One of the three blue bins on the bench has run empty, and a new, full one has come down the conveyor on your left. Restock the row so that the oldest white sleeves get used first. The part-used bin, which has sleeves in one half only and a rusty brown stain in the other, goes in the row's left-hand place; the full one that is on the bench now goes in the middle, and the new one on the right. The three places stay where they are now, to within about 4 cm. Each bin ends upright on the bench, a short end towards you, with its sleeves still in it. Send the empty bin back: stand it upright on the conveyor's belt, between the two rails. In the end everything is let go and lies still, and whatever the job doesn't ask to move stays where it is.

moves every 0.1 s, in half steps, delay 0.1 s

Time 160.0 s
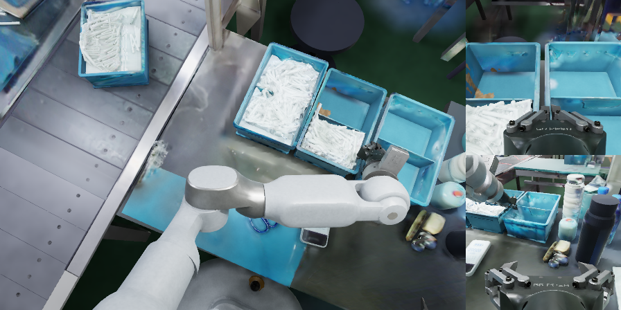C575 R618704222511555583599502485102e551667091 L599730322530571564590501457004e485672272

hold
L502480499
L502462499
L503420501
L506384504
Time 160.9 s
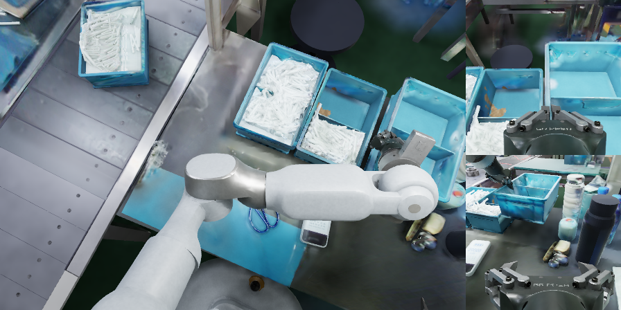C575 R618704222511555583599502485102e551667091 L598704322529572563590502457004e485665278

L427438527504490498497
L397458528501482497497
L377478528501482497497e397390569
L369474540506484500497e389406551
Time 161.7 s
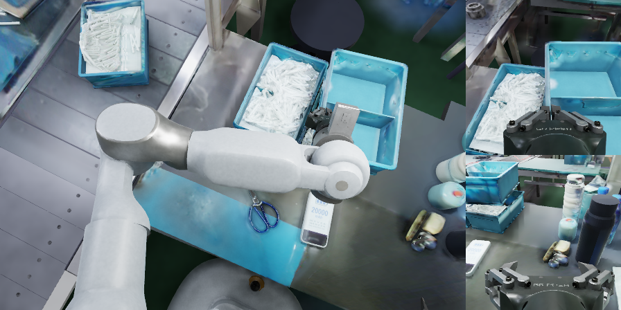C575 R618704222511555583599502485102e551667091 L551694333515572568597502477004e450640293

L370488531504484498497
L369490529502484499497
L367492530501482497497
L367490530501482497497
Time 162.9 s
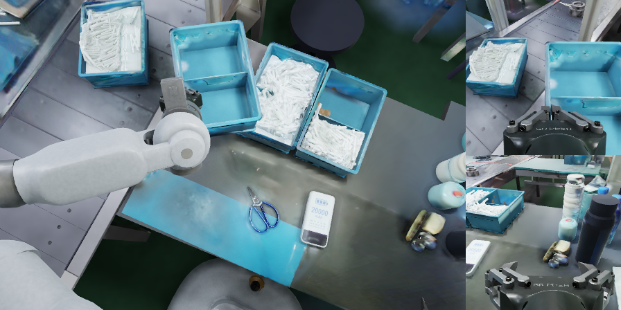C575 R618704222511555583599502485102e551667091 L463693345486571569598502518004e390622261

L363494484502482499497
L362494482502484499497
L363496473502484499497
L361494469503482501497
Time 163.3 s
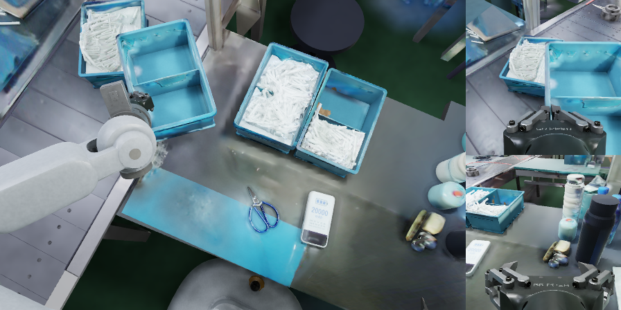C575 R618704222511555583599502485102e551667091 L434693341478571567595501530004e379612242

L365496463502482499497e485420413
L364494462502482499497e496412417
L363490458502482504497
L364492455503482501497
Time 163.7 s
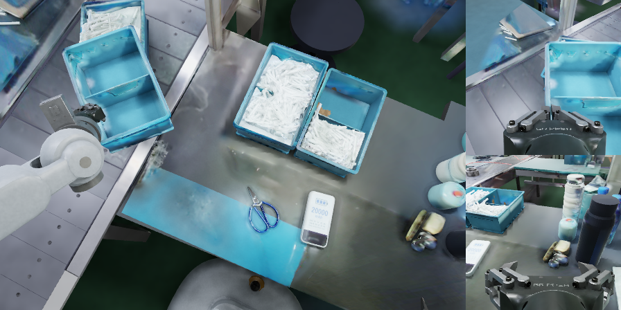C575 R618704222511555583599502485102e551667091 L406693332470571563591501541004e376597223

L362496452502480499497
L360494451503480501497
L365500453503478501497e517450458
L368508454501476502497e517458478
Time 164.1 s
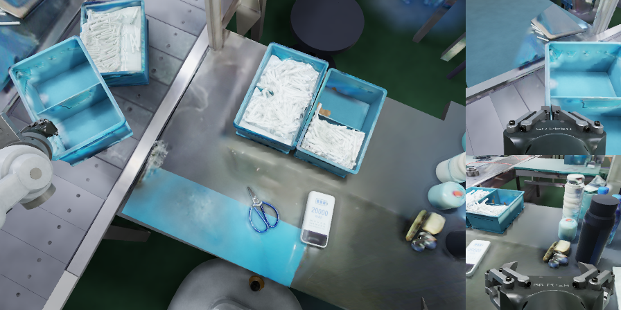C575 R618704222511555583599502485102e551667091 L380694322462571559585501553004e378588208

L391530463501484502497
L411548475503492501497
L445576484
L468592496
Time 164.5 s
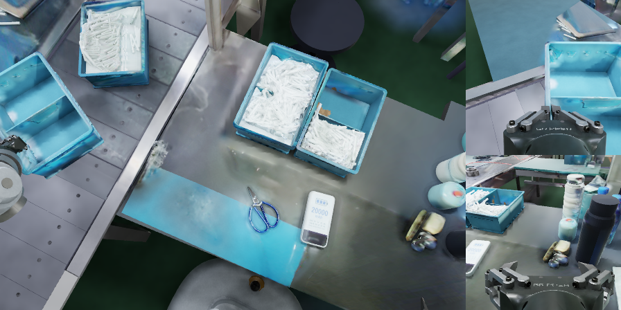C575 R618704222511555583599502485102e551667091 L360702314457571555579501561004e379585208

L490598502e491538576
L491592504e494538578
L490572502
L491552504
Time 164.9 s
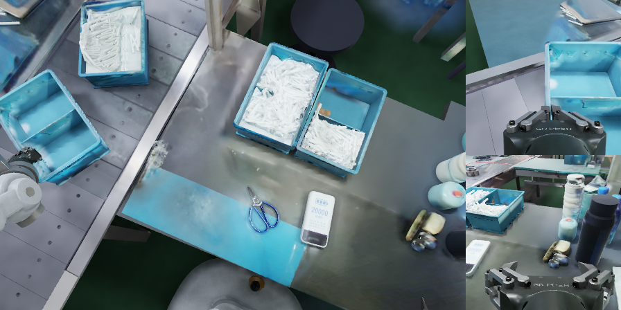C575 R618704222511555583599502485102e551667091 L359723313457572555579501561004e377592221

L490530507
L492520508
L492504508
L496498506
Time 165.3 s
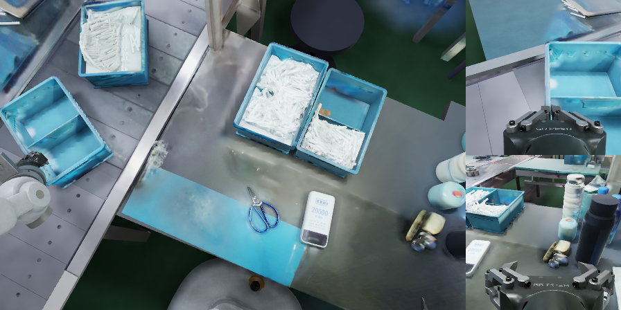C575 R618704222511555583599502485102e551667091 L358730313457571555579501561004e377596227

L497496503
L497496503
L497496503
L497496503
L497498503
L497498503
L497498503
hold
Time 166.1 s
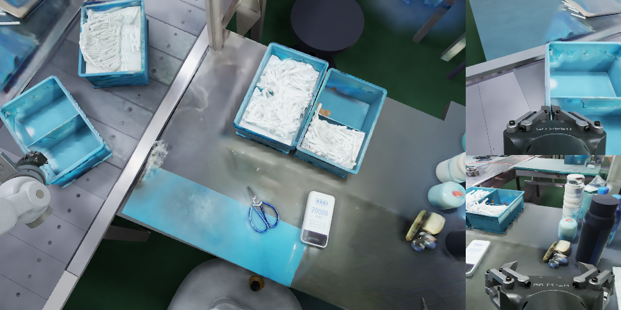C575 R618704222511555583599502485102e551667091 L358730314456571555579501561004e377596227

hold
L501498502500500500519
L501498502500500500519
L500500500500500500515
L500502496
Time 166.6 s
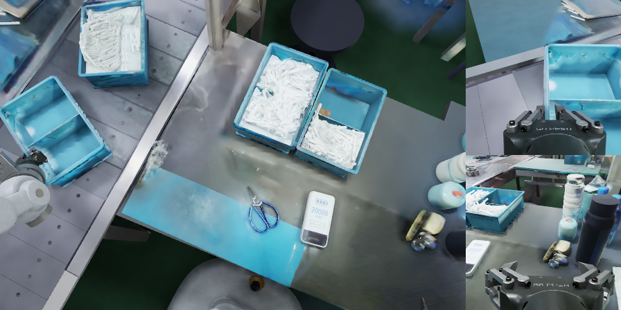C575 R618704222511555583599502485102e551667091 L358729314456570556579500561019e377596227

L500502496
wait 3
L504482494
L507462491
L520434496
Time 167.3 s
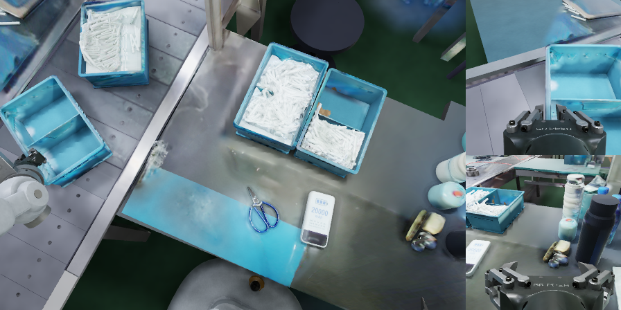C575 R618704222511555583599502485102e551667091 L357726313456571555579501561022e377594225

L534420499
L559432521502508499500
L579452538502514499500
L604474561499522498500e503496529
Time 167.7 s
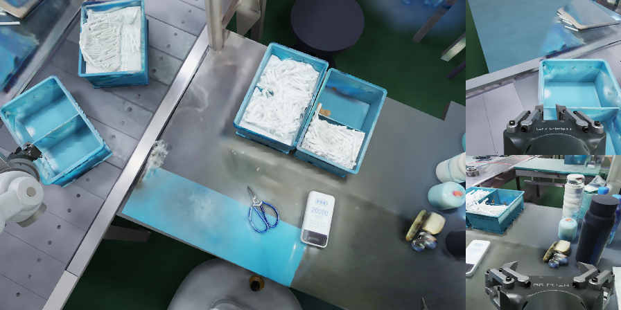C575 R618704222511555583599502485102e551667091 L365713315457570557581502559022e378588218

L614488574499530498500e502508547
L627498579501532497500
L627498575502528499500
L636500571500528500500
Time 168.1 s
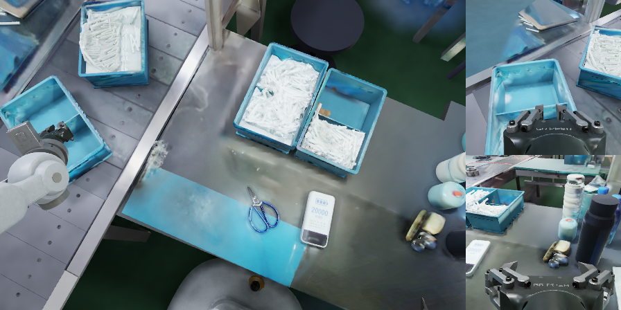C575 R618704222511555583599502485102e551667091 L388710329469571564591501542022e378591225

L636500566500530500500
L640498560501530497500e508540560
L640496554501528497500e511542558
L640498543500528500500
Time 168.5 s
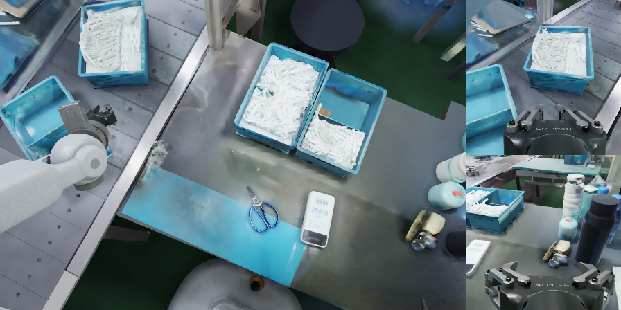C575 R618704222511555583599502485102e551667091 L416711342484571569598501522022e379601237

L642498538502530499500
L647498529502530499500
L646496523500528500500
L650496515501528497500
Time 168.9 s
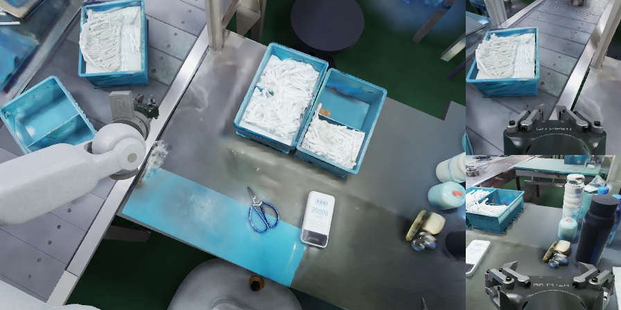C575 R618704222511555583599502485102e551667091 L446711348498571570600502500022e382613248

L646494512501528497500
L645498500499528498500
L646494497501528497500
L629498491502526499500
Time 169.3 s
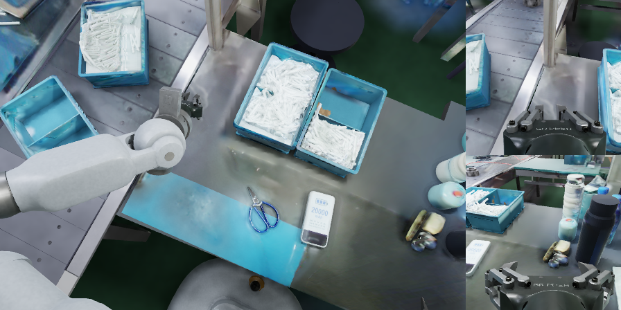C575 R618704222511555583599502485102e551667091 L477711349514571569598501479022e389626259

L611498490502524499500e536566528
L586504492500520500500e529556518
L568510495499516498500
L559524506500508500500
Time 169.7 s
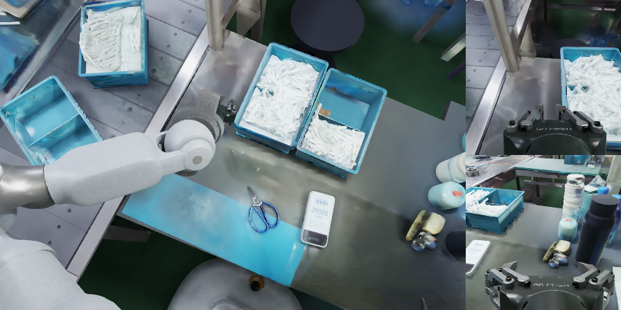C575 R618704222511555583599502485102e551667091 L498712347525571566593501463022e396638265

L558538508
L536540509
L511532515
L499518513
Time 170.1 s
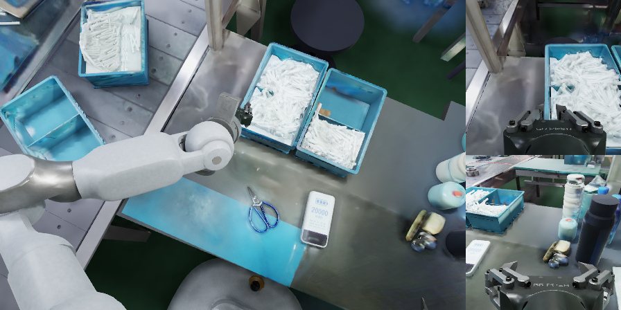C575 R618704222511555583599502485102e551667091 L508718348527571565592501460022e403645269

L501508502
hold
hold
L507512510499502498500
L510522519
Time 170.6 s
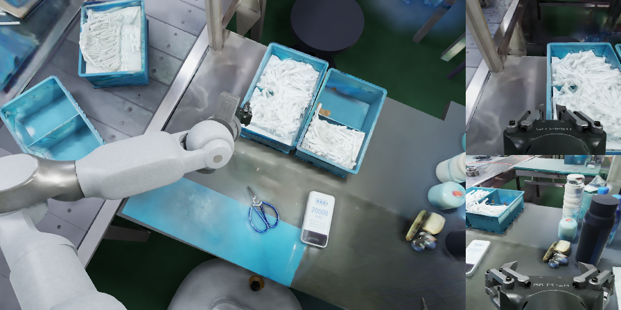C575 R618704222511555583599502485102e551667091 L508720349527571565592501460022e404646270

L508528525
L508528525500502500500
L508526525
L505526526
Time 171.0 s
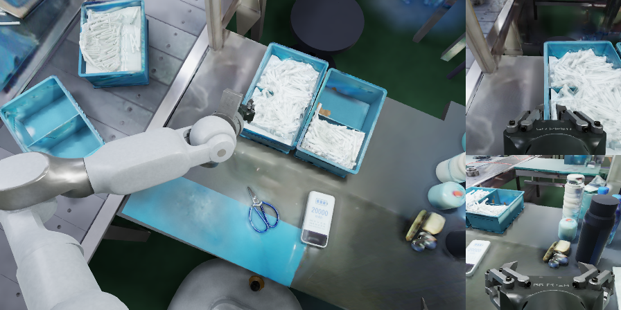C575 R618704222511555583599502485102e551667091 L510725353529571565591501459022e407649271

L508524525
L508524525
L508524525
L508524525
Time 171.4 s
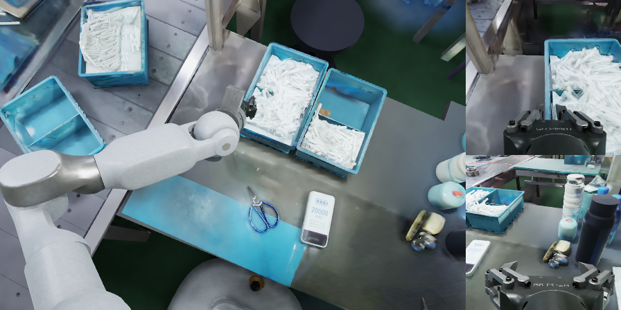C575 R618704222511555583599502485102e551667091 L512730358529571565591501459022e410651272

L507522521
L506520519
L503510512
L500502506
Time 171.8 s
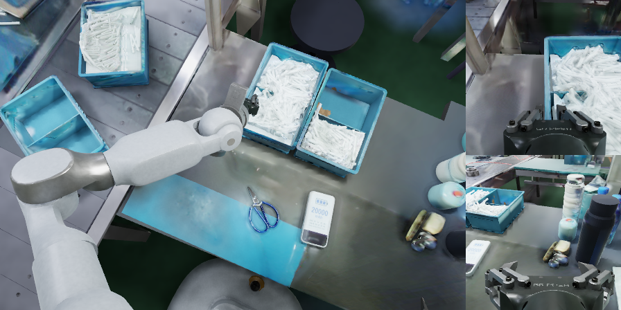C575 R618704222511555583599502485102e551667091 L514734361529571564591501459022e414654274

hold
hold
L501500502500500500478
L501500502500500500478
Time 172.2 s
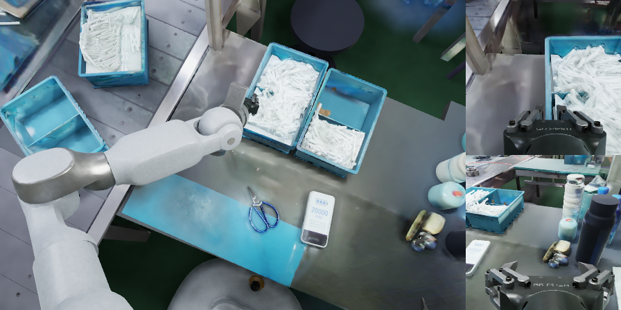C575 R618704222511555583599502485102e551667091 L514734362528571565591501459017e414654274

L500500500500500500488
hold
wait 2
L500482500
L500462500
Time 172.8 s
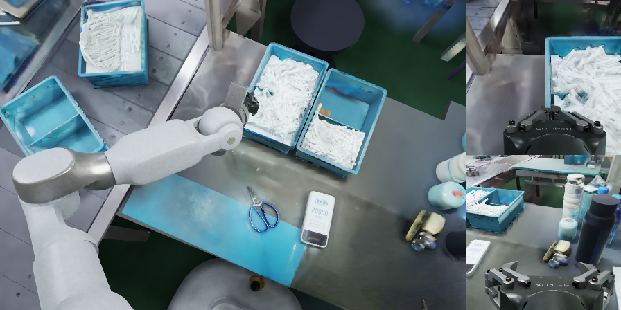C575 R618704222511555583599502485102e551667091 L513734362528571564591501459004e414653274

L503422501
L509386507
L517358515506500493497
L519354514506500493497
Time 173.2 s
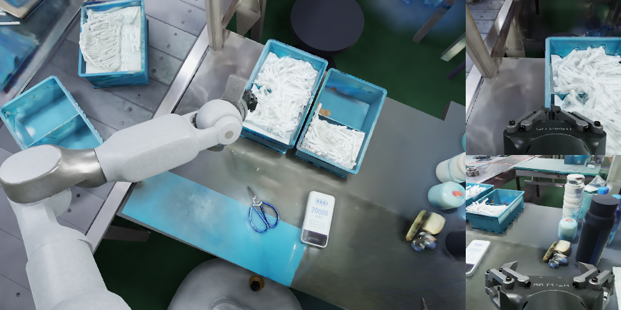C575 R618704222511555583599502485102e551667091 L511722360526573563591502459004e411649274

L516378508507500495497
L520398507507502495497
L545426490
L568440480
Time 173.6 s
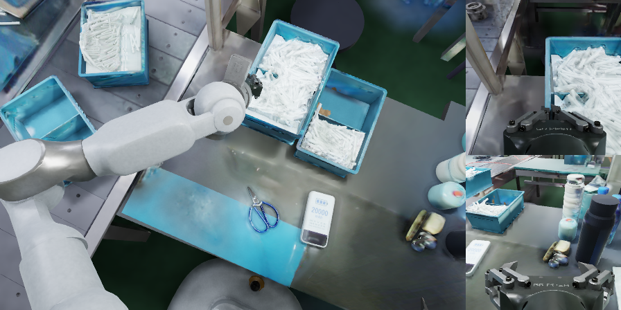C575 R618704222511555583599502485102e551667091 L514703360527572564591502460004e411645276

L607458459502502495497
L627470451e587522542
L635476445505502496497e600520542
L633478446505502496497
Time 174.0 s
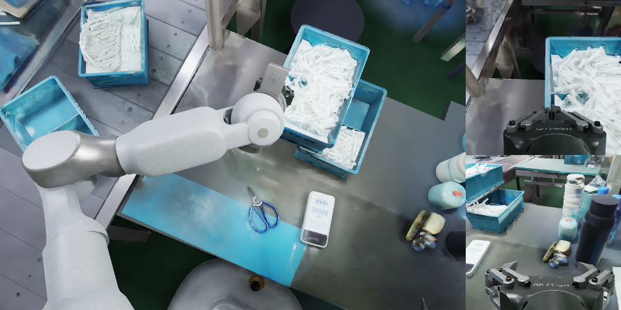C575 R618704222511555583599502485102e551667091 L534699351527572564591502459004e425649282

L631482449
L631482449
L629482450503502497497
L628482453e622498512
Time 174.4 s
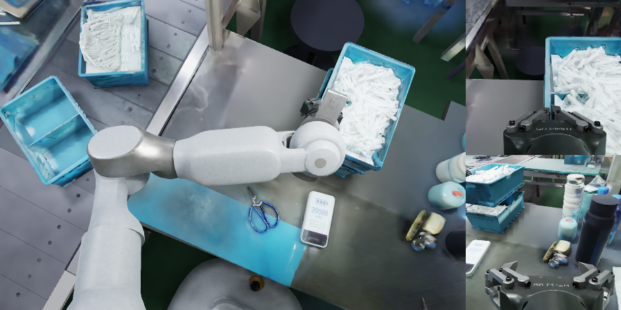C575 R618704222511555583599502485102e551667091 L560699338528572564591502458004e449655287

L626482453e623492504
L628482453
L618494457
L606504464
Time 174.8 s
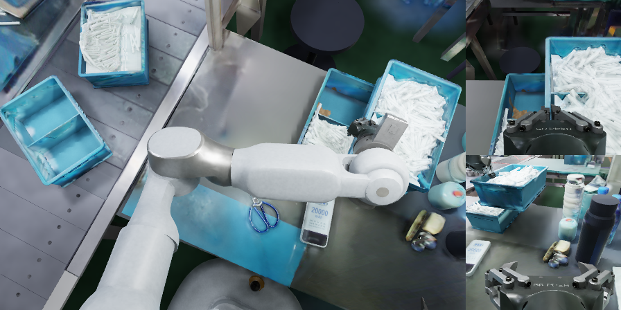C575 R618704222511555583599502485102e551667091 L586699326529572563590501457004e473656287

L572528480
L548544491e542498487
L519576503e515510489
L508592508
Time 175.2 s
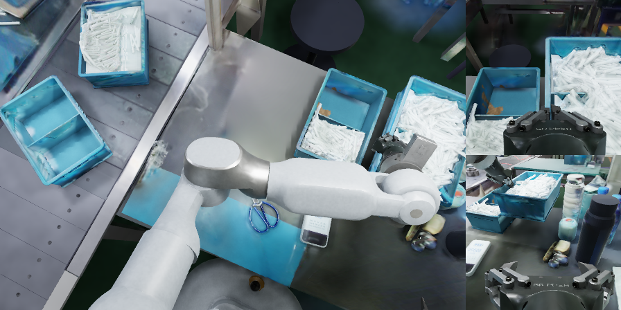C575 R618704222511555583599502485102e551667091 L599709320529571564590501457004e487658282

L503592507
L502584506
L507556506
L507540506
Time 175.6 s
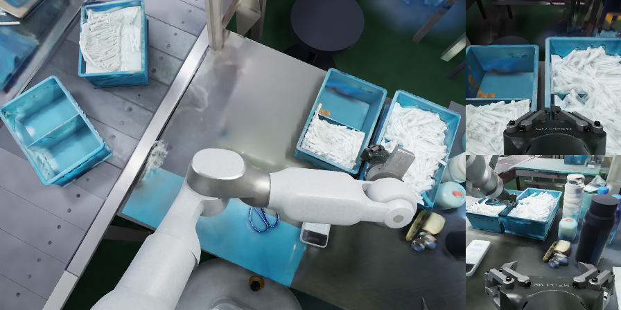C575 R618704222511555583599502485102e551667091 L599729320529572564590502457004e487663279

L509520507
L509510505
L506500504
L503498503
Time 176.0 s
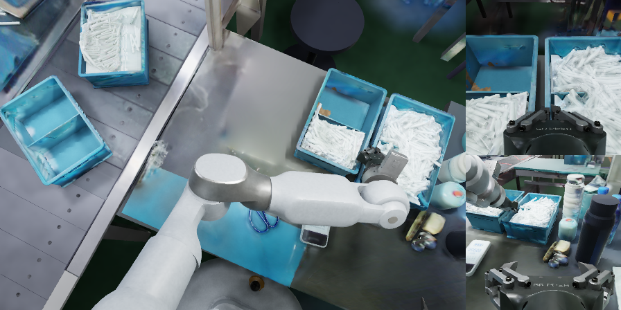C575 R618704222511555583599502485102e551667091 L600734321529571564591501458004e488665277

L503496501
L503496501
L503496501
L503496501
L503496501
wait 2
L501498502500502500514
L501498502500502500509
L500500500498500501506
L497504497
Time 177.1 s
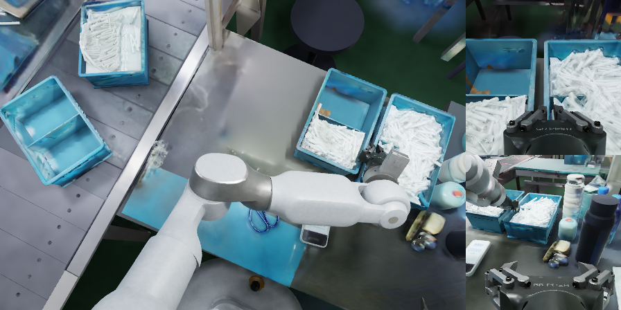C575 R618704222511555583599502485102e551667091 L600733321530570565590501457012e488665277

L497504499
L497504499
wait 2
L497484497
L498466494
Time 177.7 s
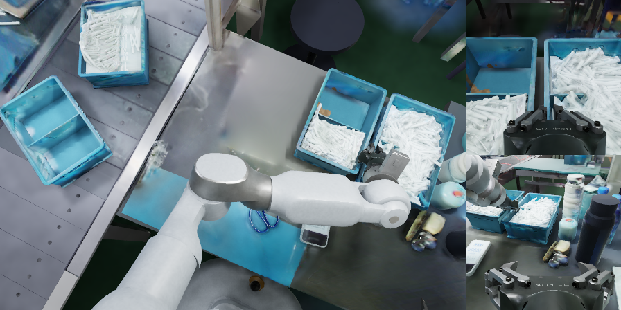C575 R618704222511555583599502485102e551667091 L600733321529571564591501458012e488664278

L498432490
L496412484
L477414486
L456424488
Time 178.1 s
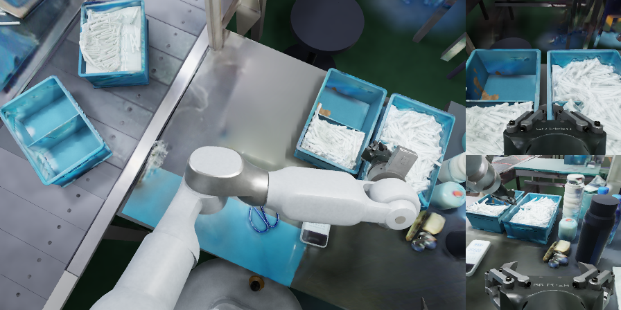C575 R618704222511555583599502485102e551667091 L597721319529571564591501458012e484662281

L418448496
L398460500
L377482502
L374492501
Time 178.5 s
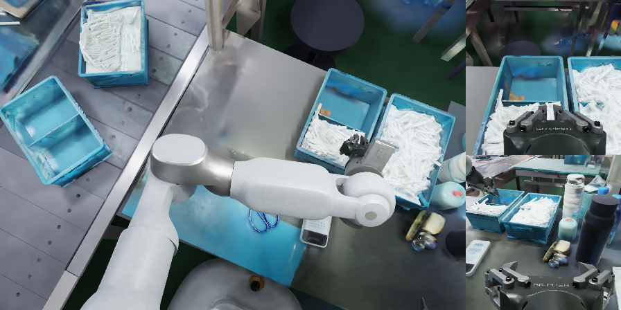C575 R618704222511555583599502485102e551667091 L578711321528571565591502459012e467659285

L382500502
L393504504
L419516508
L438524513
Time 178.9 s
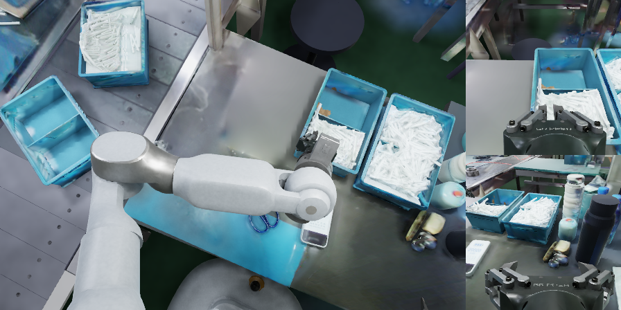C575 R618704222511555583599502485102e551667091 L554713323529571564591501458012e443657285

L470526511
L489526511e487510490
L500516506
L499506503
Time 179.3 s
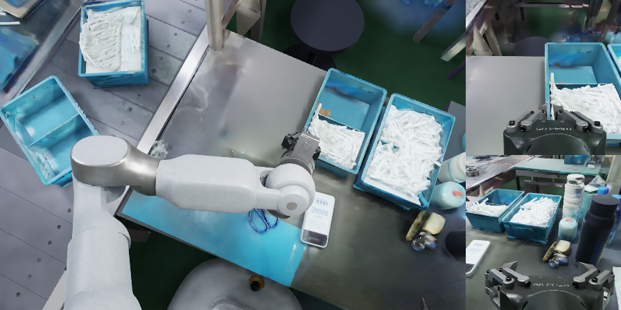C575 R618704222511555583599502485102e551667091 L548717325529571564590501457012e436657283

hold
hold
hold
L506510508502500499510
L510520518502500499510
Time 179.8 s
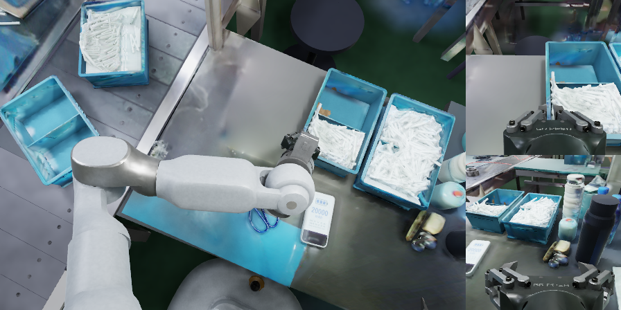C575 R618704222511555583599502485102e551667091 L549718326530571564590501457014e436657283

L507530521500500500507
L506530524
L506530524
L507528523
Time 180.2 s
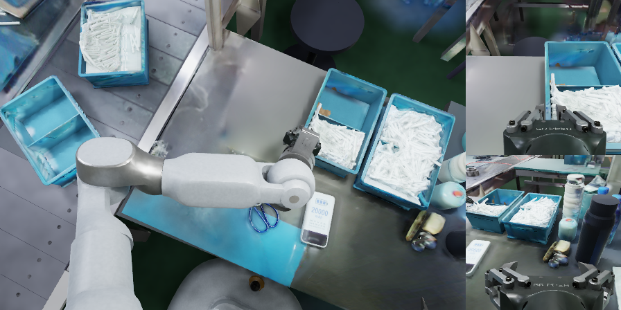C575 R618704222511555583599502485102e551667091 L551723330530570564590501457021e437658283

L507526523
L507528523
L509528522
L507528523
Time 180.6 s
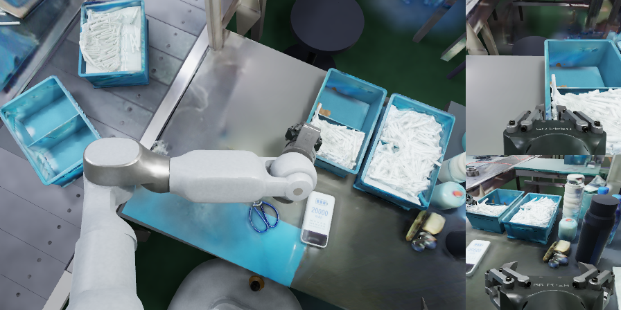C575 R618704222511555583599502485102e551667091 L553727335530570564590501457021e440660283

L506524519
L503522518
L504514509
L499506503
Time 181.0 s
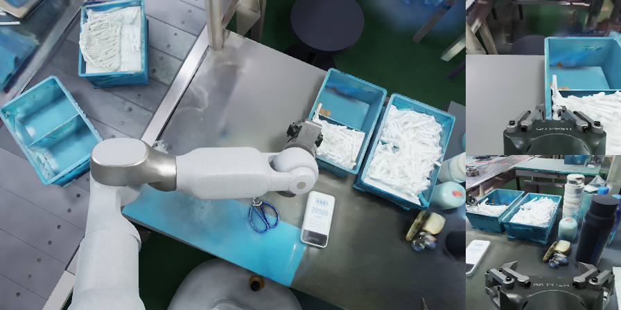C575 R618704222511555583599502485102e551667091 L555732338530570565590501457021e442661283

hold
hold
L499502498500500500479
L499502498500500500479
